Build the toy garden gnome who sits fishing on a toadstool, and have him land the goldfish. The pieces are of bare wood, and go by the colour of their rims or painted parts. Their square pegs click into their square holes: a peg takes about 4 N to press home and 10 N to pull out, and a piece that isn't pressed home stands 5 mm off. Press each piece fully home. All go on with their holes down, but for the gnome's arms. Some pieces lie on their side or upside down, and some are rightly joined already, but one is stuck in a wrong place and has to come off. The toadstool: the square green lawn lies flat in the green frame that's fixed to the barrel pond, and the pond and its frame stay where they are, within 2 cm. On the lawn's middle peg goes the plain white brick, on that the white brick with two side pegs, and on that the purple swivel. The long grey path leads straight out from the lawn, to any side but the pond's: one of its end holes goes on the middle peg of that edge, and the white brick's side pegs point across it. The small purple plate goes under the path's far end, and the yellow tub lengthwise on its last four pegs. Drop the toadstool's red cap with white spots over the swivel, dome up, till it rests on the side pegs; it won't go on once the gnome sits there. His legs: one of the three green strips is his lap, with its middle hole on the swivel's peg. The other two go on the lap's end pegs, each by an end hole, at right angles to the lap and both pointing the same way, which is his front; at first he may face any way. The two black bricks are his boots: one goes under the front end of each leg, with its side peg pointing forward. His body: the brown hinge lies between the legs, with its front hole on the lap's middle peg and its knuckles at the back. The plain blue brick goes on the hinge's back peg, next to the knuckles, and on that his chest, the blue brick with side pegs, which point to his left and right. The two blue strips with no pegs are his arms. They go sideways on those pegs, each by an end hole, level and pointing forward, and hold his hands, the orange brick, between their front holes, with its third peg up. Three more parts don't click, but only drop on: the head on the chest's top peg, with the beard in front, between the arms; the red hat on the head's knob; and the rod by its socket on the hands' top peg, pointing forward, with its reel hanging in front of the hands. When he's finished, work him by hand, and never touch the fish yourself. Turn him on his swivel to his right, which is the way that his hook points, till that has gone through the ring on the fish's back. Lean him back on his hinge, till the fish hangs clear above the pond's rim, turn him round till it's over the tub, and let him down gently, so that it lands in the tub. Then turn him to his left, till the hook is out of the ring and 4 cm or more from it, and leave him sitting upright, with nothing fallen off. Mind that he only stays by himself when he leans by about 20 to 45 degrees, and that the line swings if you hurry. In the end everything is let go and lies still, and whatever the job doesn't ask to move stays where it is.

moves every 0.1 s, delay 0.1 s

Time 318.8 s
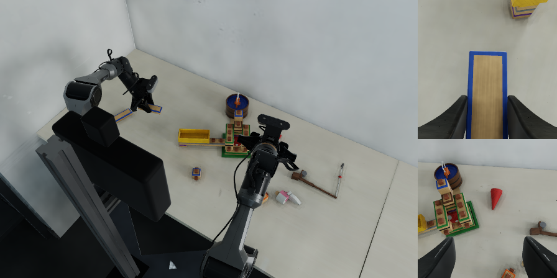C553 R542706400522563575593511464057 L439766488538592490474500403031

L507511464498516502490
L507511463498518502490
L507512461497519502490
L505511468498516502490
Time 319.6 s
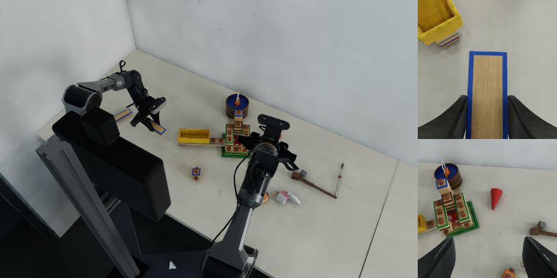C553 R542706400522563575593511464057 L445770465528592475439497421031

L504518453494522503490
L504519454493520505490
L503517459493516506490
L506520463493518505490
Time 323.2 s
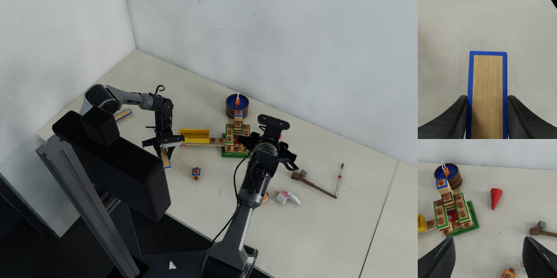C553 R542706400522563575593511464057 L454784438497591459406483469031

L505492489501495497490
L509485479503489494490
L522483475503487492490
L534486477502486491490
L541489481501486491490
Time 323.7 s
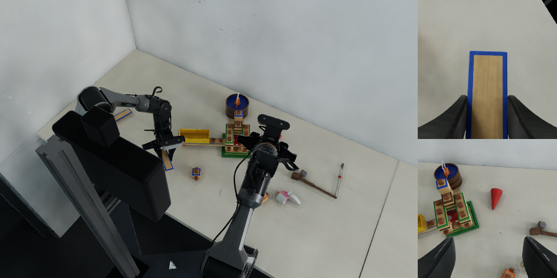C553 R542706400522563575593511464057 L458780432503592461408488462031

L531492489501490493490
L534492491500491493490
L539492490500491493490
L545493487499491492490
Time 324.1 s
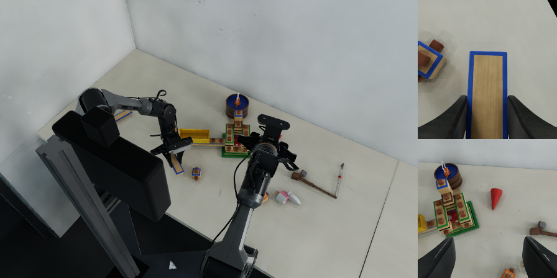C553 R542706400522563575593511464057 L468778427512592463412493454031

L533496490499492494490
L533497490499493495490
L537498488498493495490
L544497485498492494490
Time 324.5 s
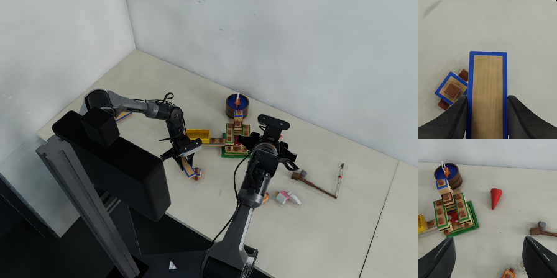C553 R542706400522563575593511464057 L479777423518591463414497449031

L533497489498494495490
L533499488498494495490
L536501486497494495490
L542502483497494494490
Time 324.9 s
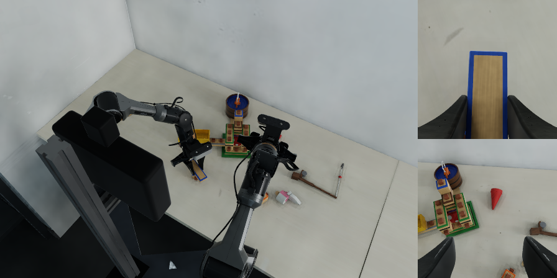C553 R542706400522563575593511464057 L489778419523590462416498446031

L544504481497494494490
L544506480497494495490
L543508480496494495490
L540513481496495496490
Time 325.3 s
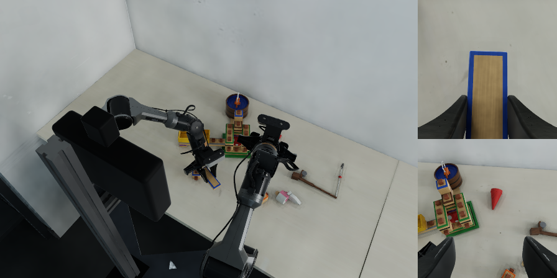C553 R542706400522563575593511464057 L501781412527588460418499443031

L536515484497496496490
L531515487498496496490
L526512489498497497490
L518511494499497497490
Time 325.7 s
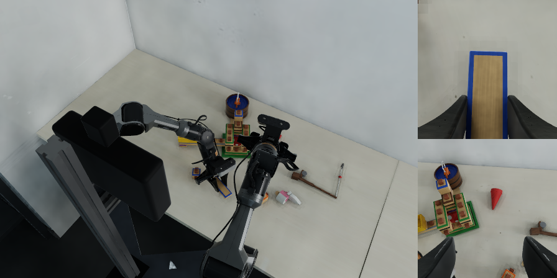C553 R542706400522563575593511464057 L511787406529586458419499442031

L512510498499497497490
L509509501500497497490
L507508502500498497490
L505507502500498498490
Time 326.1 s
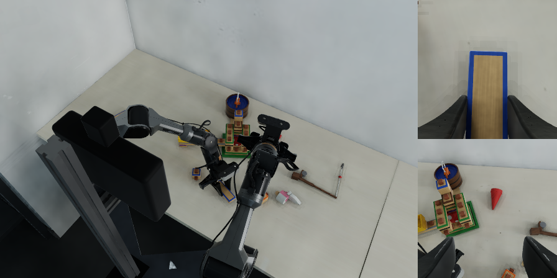C553 R542706400522563575593511464057 L514792405530586458419499441031

L504504501
L503505501
L503506502
L503508502
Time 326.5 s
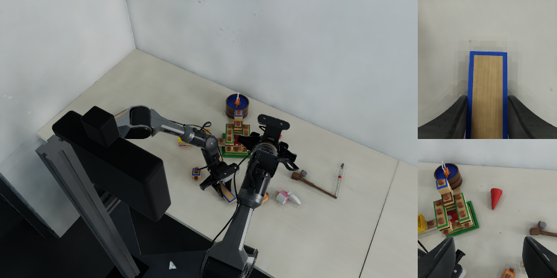C553 R542706400522563575593511464057 L514794405530585458419499441031

L502506501
L501503501
L501501501
L502500501
